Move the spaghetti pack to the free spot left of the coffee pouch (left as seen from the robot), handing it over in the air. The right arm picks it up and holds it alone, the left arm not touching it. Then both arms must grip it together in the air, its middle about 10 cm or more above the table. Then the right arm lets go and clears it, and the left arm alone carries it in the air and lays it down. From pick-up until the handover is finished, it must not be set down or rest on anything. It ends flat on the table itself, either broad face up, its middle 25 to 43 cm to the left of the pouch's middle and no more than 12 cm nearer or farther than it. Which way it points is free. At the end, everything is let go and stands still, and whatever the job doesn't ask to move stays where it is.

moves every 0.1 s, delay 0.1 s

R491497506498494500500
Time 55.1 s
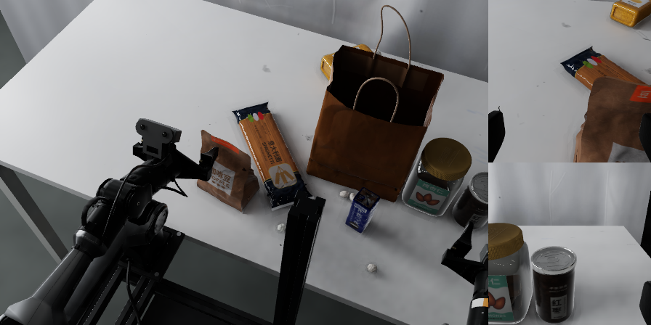C554 R607685343541515590591505458100 L475696404542541581590493457100

R482494511495488501500
R472490517493482501500
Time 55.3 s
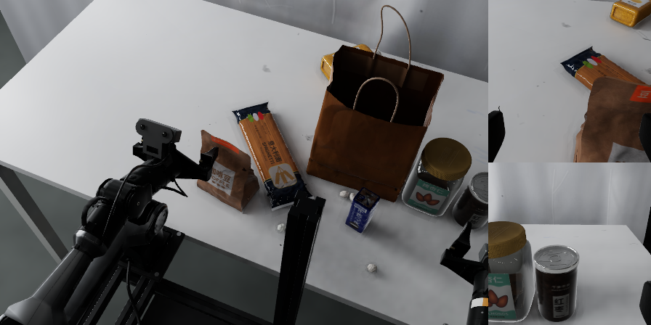C554 R605685344538517591592505461100 L475696404542541581590493457100

R468488519492479502500
R464489520492478502500
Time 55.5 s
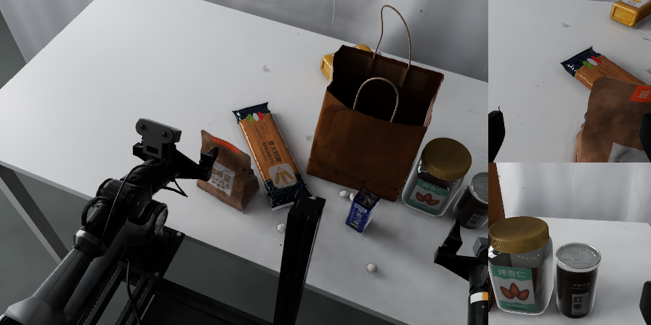C554 R599683348524523594596504474100 L475696404542541581590493457100

R463490519492478502500
R462491518492479502500
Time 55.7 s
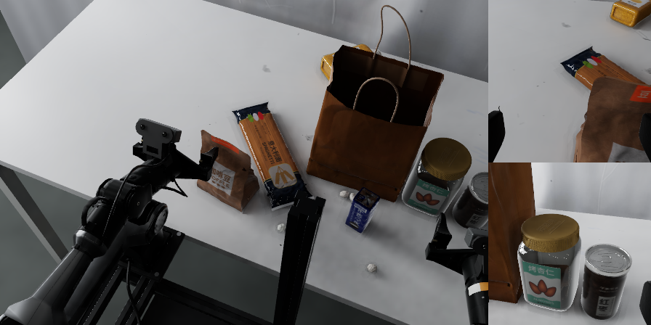C554 R593682351511528595599505487100 L475696404542541581590493457100

R461491518492480502500
R460492517492481502500
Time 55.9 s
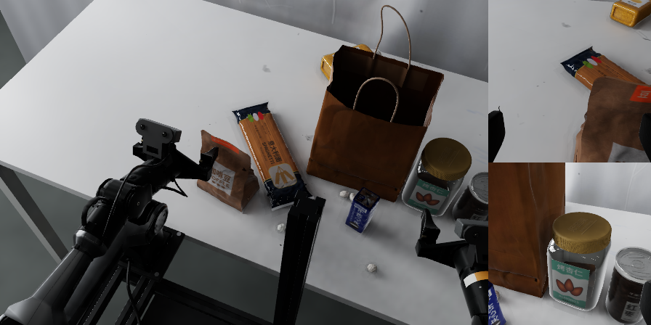C554 R588682353502532595600506496100 L475696404542541581590493457100

R460493517492481502500
R459493516493483502500
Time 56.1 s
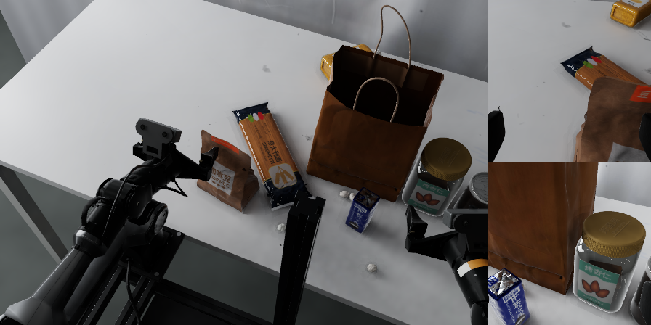C554 R580681356489538592599507509100 L475696404542541581590493457100

R459492515494483501500
R459491515495484501500
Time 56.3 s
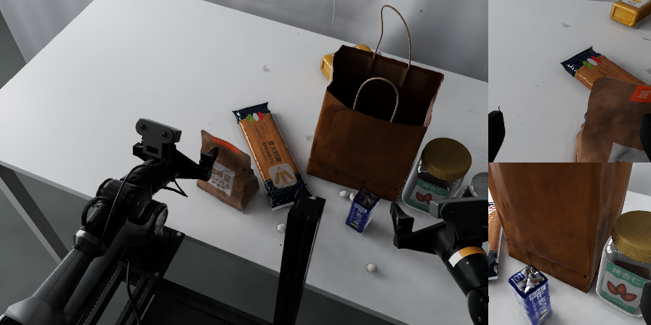C554 R573681358480543588598509519100 L475696404542541581590493457100

R458490515495485501500
R458489515496486501500
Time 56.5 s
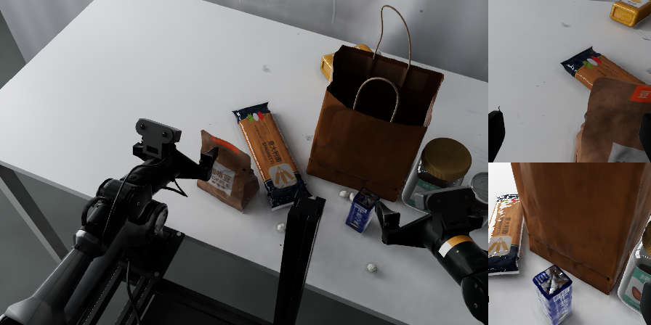C554 R566681360472547584596510527100 L475696404542541581590493457100

R458489515496486501500
R458489515497487500500
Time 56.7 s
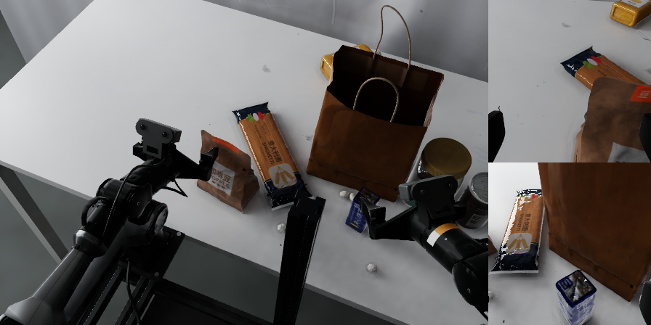C554 R559680362465550579593511534100 L475696404542541581590493457100

R457488515498488500500
R458488516499489500500
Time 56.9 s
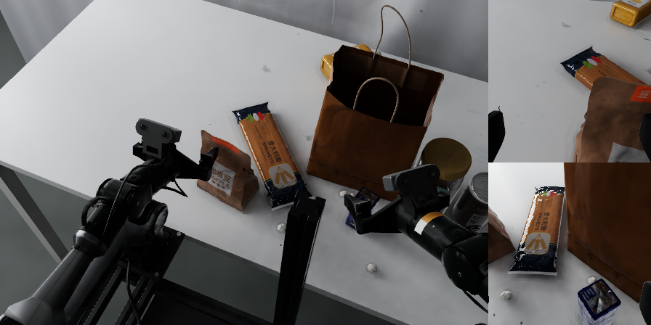C554 R552679364460553575591512541100 L475696404542541581590493457100

R458488516499490500500
R459487518500491500500
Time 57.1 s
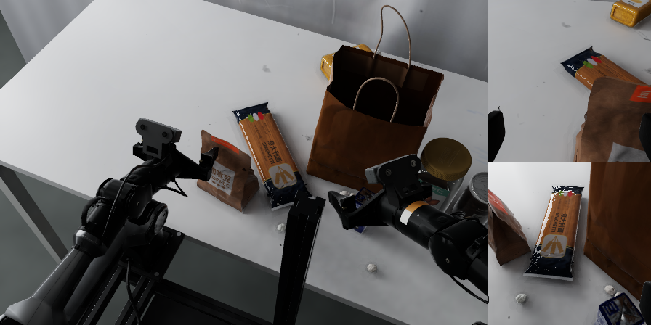C554 R547678366456554572589512545100 L475696404542541581590493457100

R459486518500491500500
R460486519501492499500
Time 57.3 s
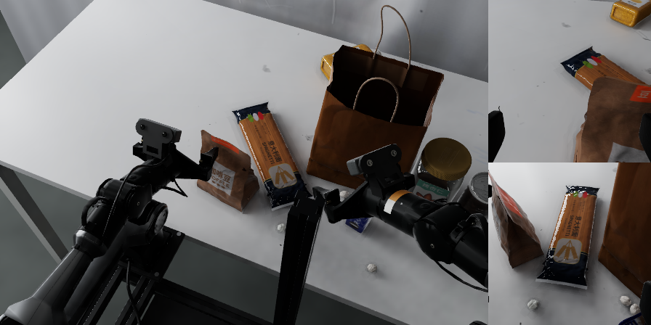C554 R539678369453557567586513550100 L475696404542541581590493457100

R460485520502492499500
R462486521502493499500
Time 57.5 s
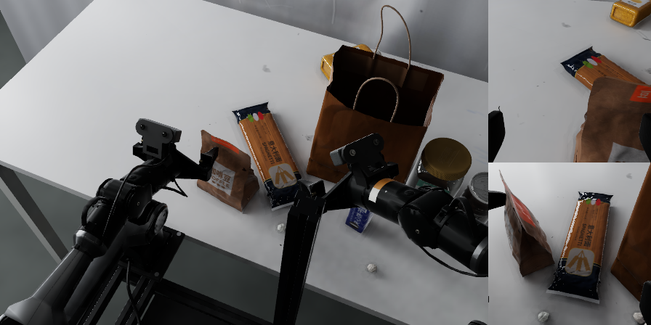C554 R534676371450556566584512553100 L475696404542541581590493457100

R463486522502494498500
R464486523502494498500
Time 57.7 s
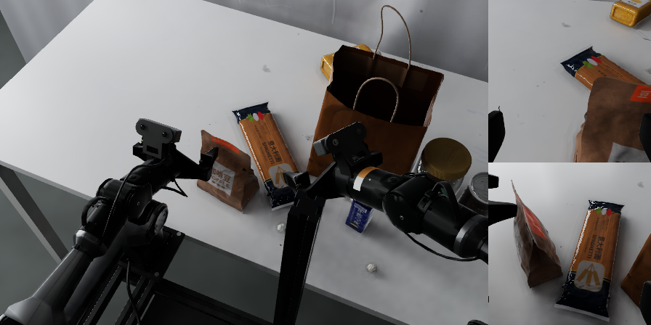C554 R528674375448556564582511556100 L475696404542541581590493457100

R465487523502495498500
R466487525502496498500
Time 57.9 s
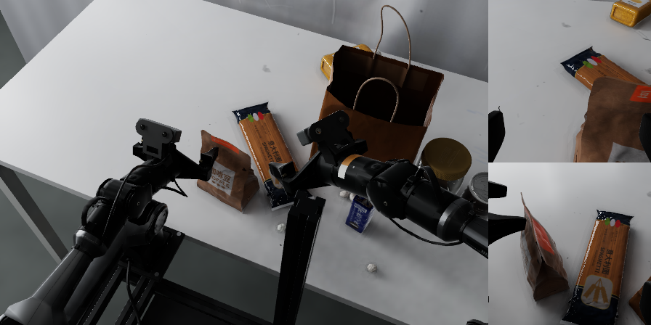C554 R522672379447557563580510559100 L475696404542541581590493457100

R467488526502496497500
R469488528502496497500
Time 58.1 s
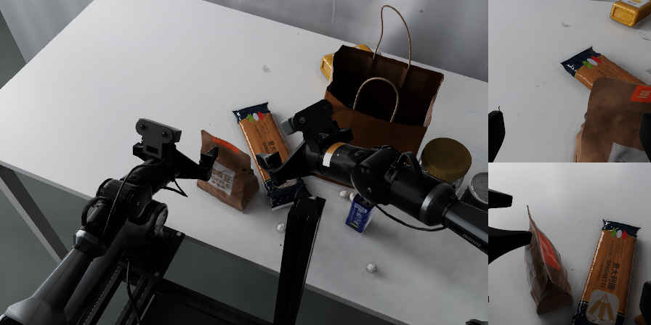C554 R515670384446557562579508561100 L475696404542541581590493457100

R471489530503497497500
R473490532503498496500
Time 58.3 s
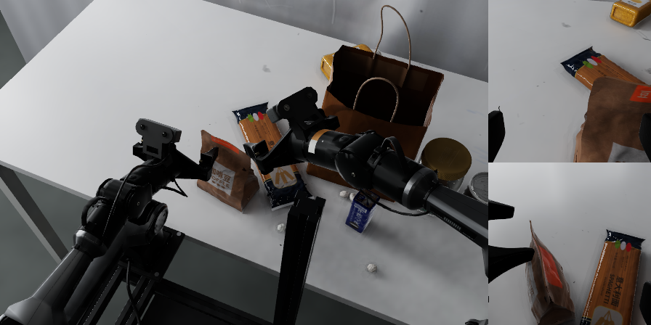C554 R510669389446557562578507562100 L475696404542541581590493457100

R475491533502499496500
R479494536502500495500
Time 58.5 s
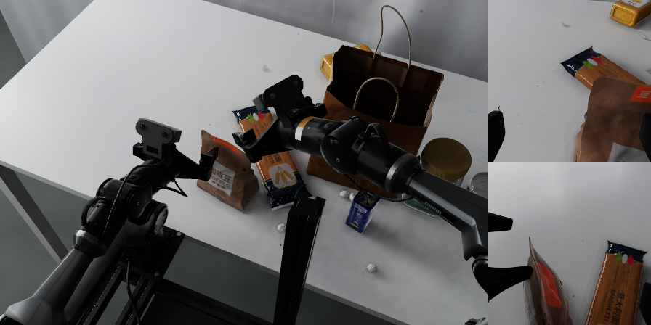C554 R507668393446557562578505563100 L475696404542541581590493457100

R482497538501501495500
R486503539499502495500
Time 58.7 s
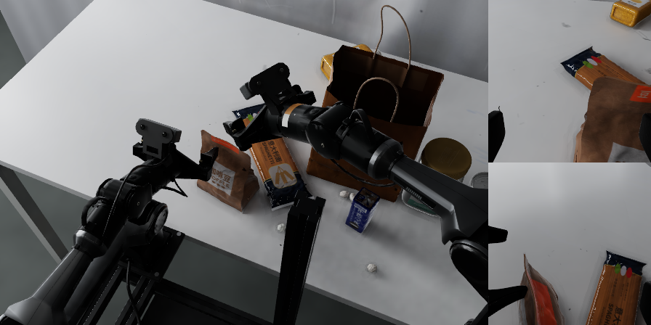C554 R502668399447559562577503563100 L475696404542541581590493457100

R491507540498504494500
R499514540496506493500
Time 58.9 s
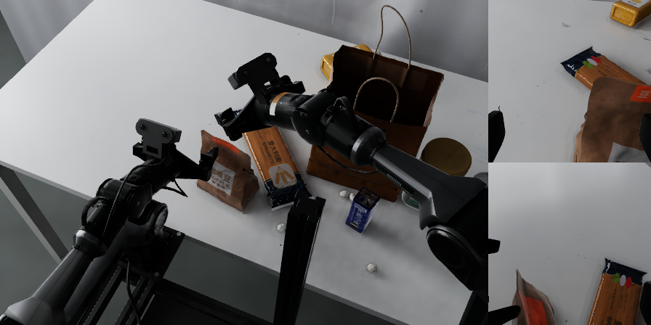C554 R498669407450561561578501563100 L475696404542541581590493457100

R504519538494507493500
R509526533492508493500
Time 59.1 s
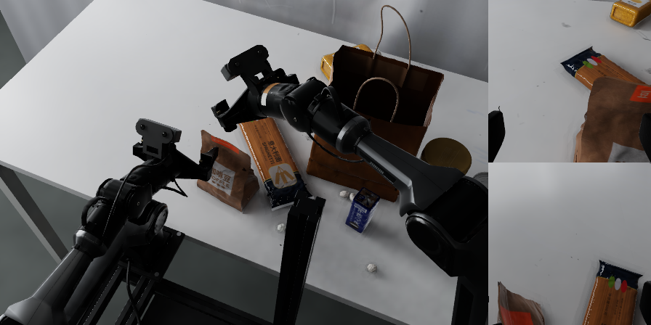C554 R498673413455565561580500560100 L475696404542541581590493457100

R512530529490508493500
R514533524489509493500
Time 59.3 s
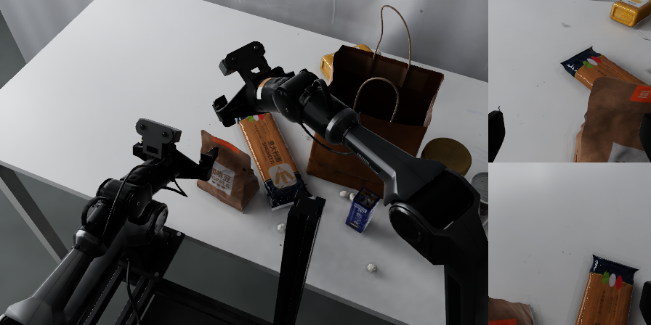C554 R499677416458569559582500558100 L475696404542541581590493457100

R516534520488509493500
R518535516488510493500
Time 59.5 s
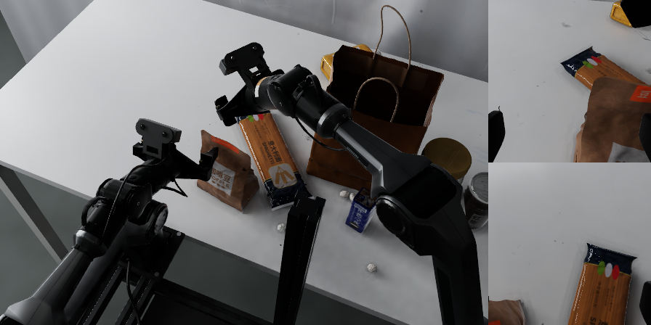C554 R501685420465576555585501553100 L475696404542541581590493457100

R519536513487510493500
R520536509487510493500
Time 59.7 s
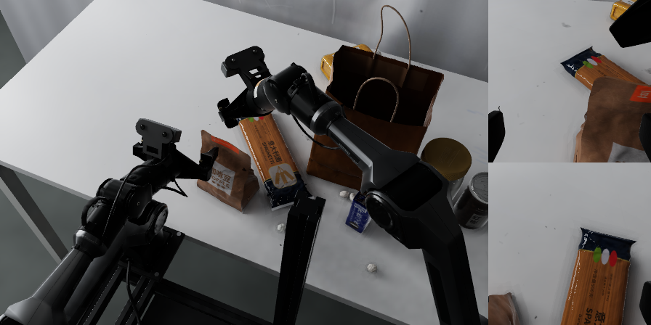C554 R502690421469580551587501550100 L475696404542541581590493457100

R521535507488509494500
R516523505492507496500
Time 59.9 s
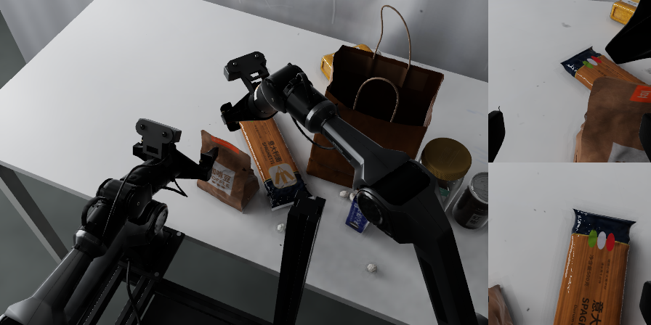C554 R505698422476586545590502545100 L475696404542541581590493457100

R515519504493506496500
R513516503494506497500
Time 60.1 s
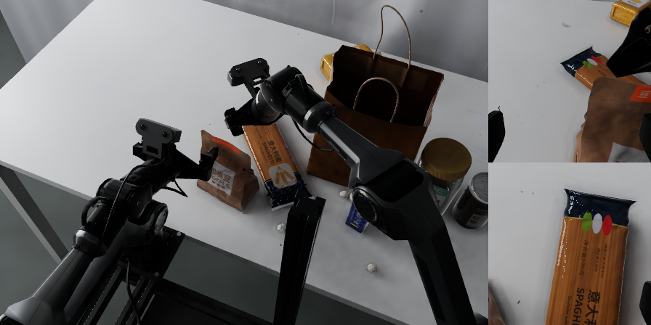C554 R507702422479589541591502542100 L475696404542541581590493457100

R513516502494506497500
R512513503495505497500
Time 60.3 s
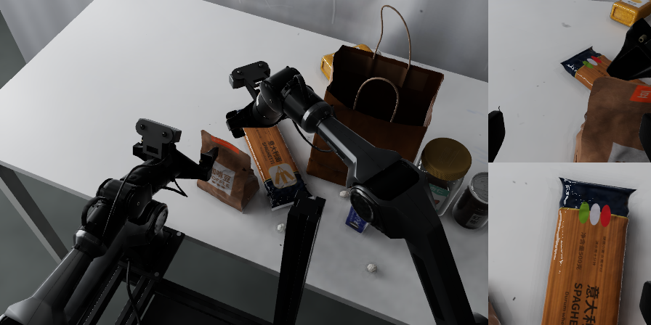C554 R508705422481590539592502540100 L475696404542541581590493457100

R511511503496504498500
R509508503498504498500
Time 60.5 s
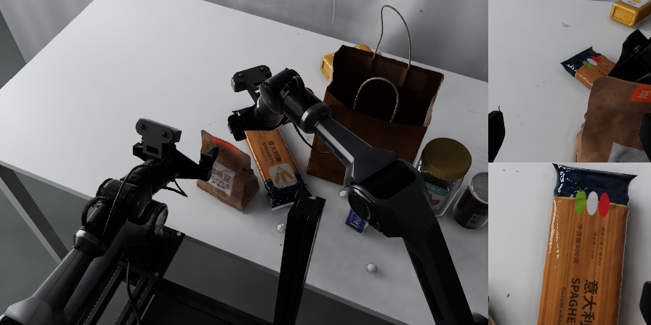C554 R510708421484592536592501538100 L475696404542541581590493457100

R508507503499503499500
R507506503499503499500
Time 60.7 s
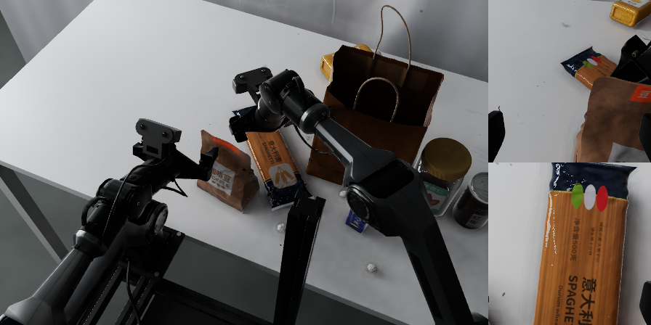C554 R510709421485592535593501537100 L475696404542541581590493457100

R508507503498503498500
R508509503498503498500
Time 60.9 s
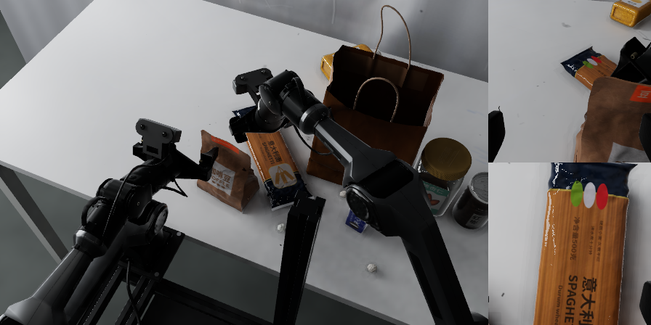C554 R510711421485593534593501536100 L475696404542541581590493457100

R508508503498503498500
R507503504
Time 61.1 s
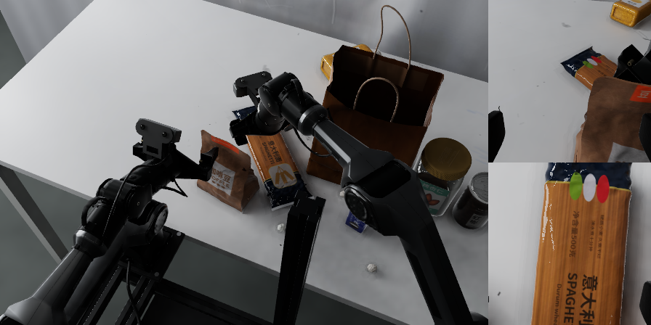C554 R511713421487594532593501535100 L475696404542541581590493457100

R507499504
R506497504
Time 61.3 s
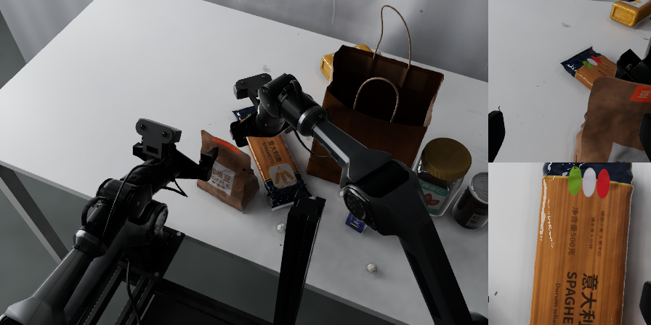C554 R511714421487594532594501535100 L475696404542541581590493457100

R506497505
R506496504
R505496504
R505497504
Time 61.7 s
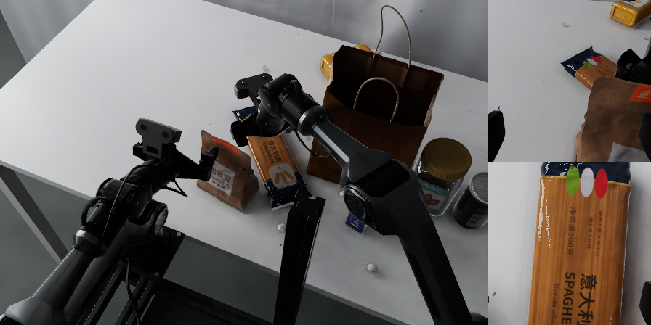C554 R512713421487594532594501535100 L475696404542541581590493457100

R503497503
R501498501
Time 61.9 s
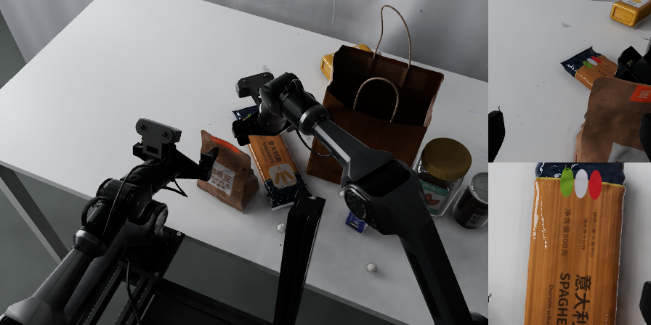C554 R512713422488594532594501534100 L475696404542541581590493457100

hold
hold
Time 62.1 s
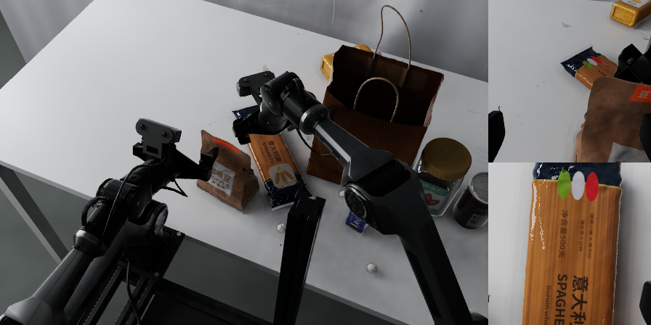C554 R513713422488594533594500534100 L475696404542541581590493457100

hold
R500507503
R500514507501501501500
R500523510501502501500
R500529513502502501500
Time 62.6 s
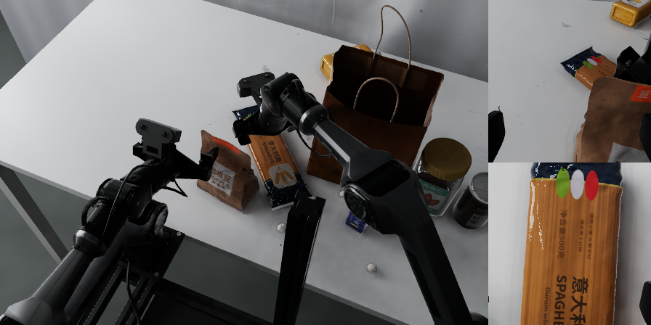C554 R513715423488594533594500533100 L475696404542541581590493457100

R499532511
R498532510
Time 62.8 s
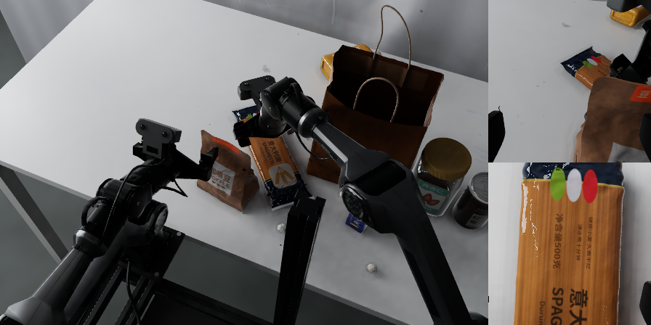C554 R513720425488593534595500532100 L475696404542541581590493457100

R498528507
R499524505
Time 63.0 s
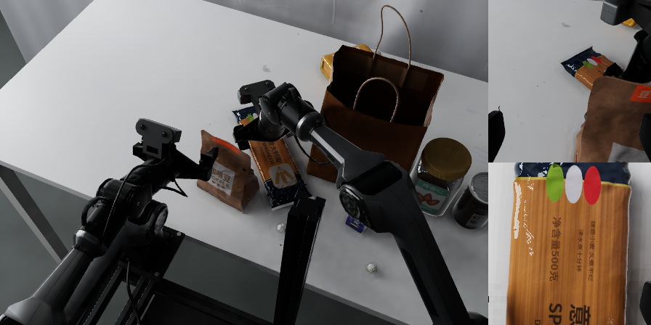C554 R513724426488593534595500532100 L475696404542541581590493457100

R499515504
R500509503
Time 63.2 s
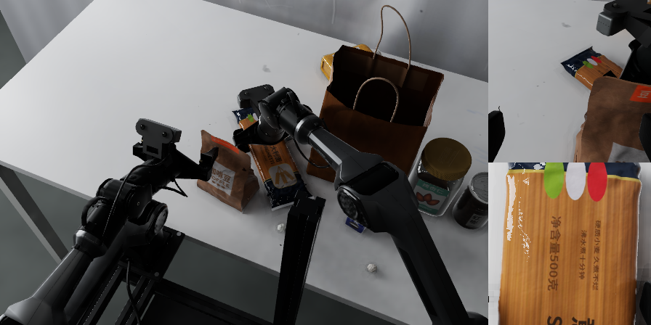C554 R512727426488593534595500532100 L475696404542541581590493457100

R500506501500501501460
R500505501500501501460
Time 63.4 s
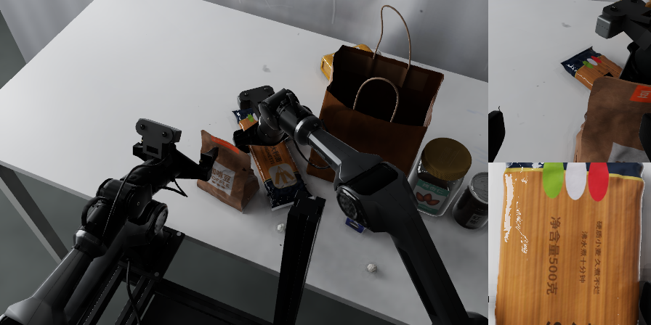C554 R512728426488593534595500532093 L475696404542541581590493457100

R500505501501500500460
R500505501500500500460
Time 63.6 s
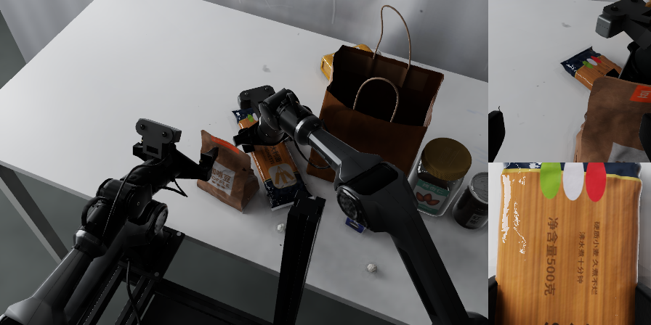C554 R513728427488593534595500531078 L475696404542541581590493457100

R500504501500500500460
R499504501500500500460
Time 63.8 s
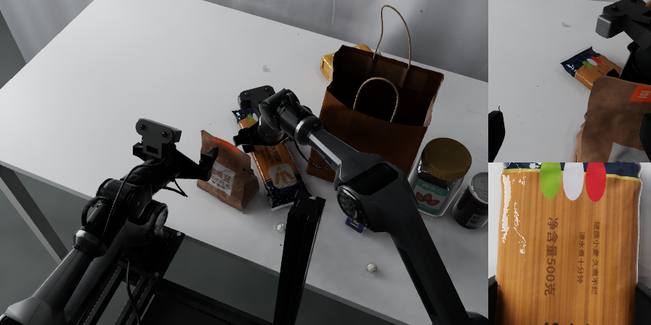C554 R513728427488593534595500531078 L475696404542541581590493457100

R499496502501500500490
R499488503502500499490
R498474507505498497490
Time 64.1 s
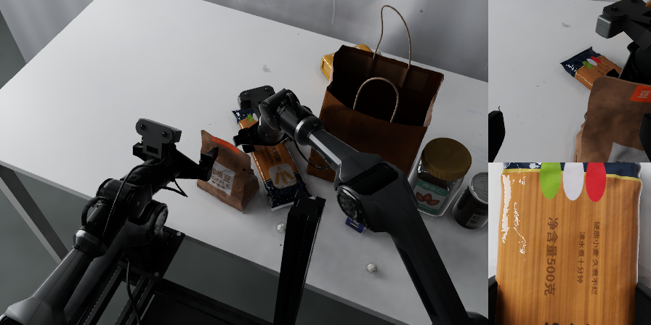C554 R513728427488593534595500531078 L475696404542541581590493457100

R497461510508497494490
R495449509511495494490
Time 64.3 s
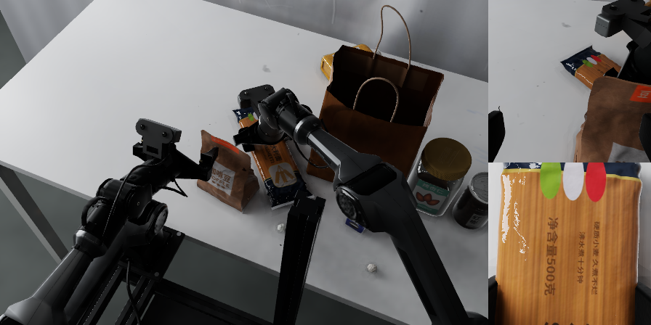C554 R513727428490593535595498531078 L475696404542541581590493457100

R491437507512495496490
R489433506513495498490
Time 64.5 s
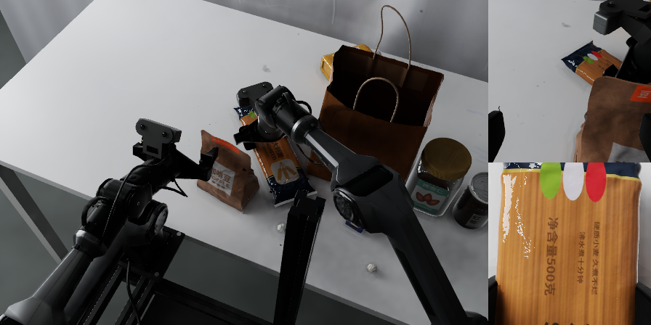C554 R514724429495593538594492532078 L475696404542541581590493457100

R487426502513495500490
R487422498513494501490
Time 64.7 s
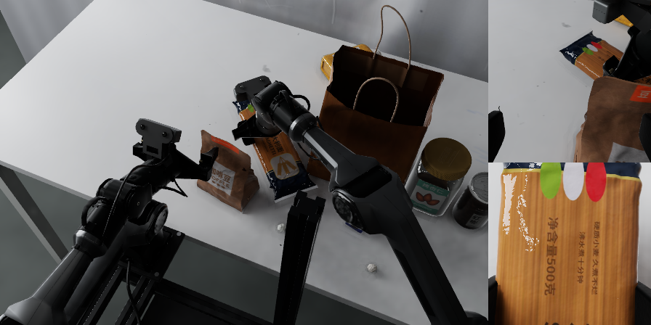C554 R513718430496591541594489534078 L475696404542541581590493457100

R488426497512494502490
R489425494511494503490
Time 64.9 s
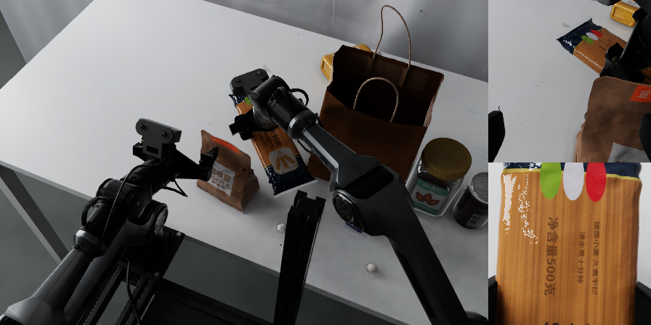C554 R511711429495589544593488535078 L475696404542541581590493457100

R490424491511494504490
R492428490510495504490
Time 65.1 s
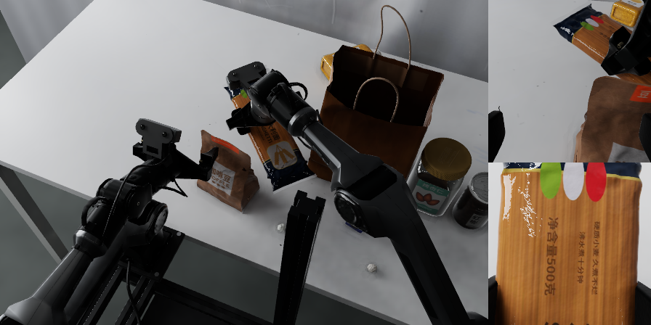C554 R510705428493588547592488537078 L475696404542541581590493457100

R493428487510495504490
R493430483509495504490
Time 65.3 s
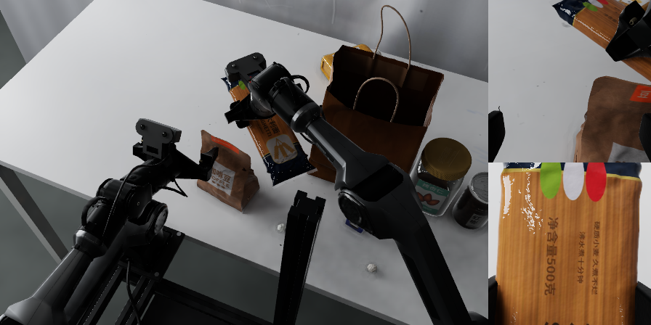C554 R509699427491587549592488537078 L475696404542541581590493457100

R494436483508495504490
R496436480508495505490
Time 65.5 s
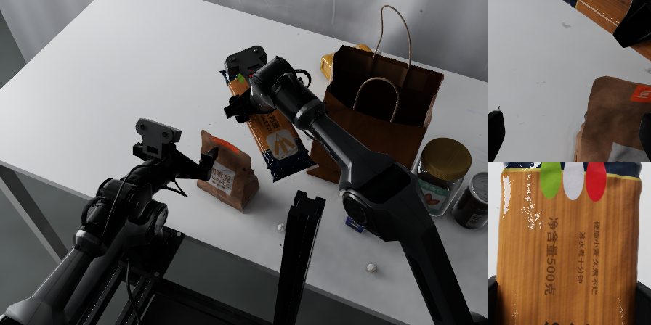C554 R509691425489585551592489538078 L475696404542541581590493457100

R496434477507495506490
R495439478507495506490
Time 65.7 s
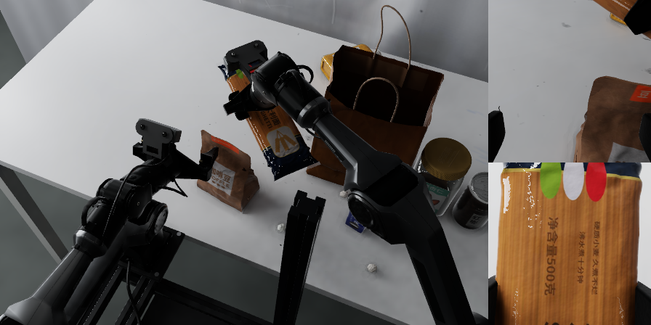C554 R509687423488585552591489539078 L475696404542541581590493457100

R496437475507495508490 L501490499
R497436469506494509490 L502479499500501500500
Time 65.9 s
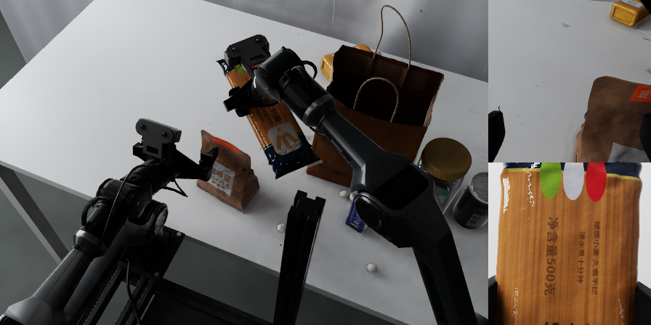C554 R509681420486584553591490540078 L475696404542541581590493457100

R497437465505495511490 L505465497500502499500
R497437464505495513490 L506456495498502497500
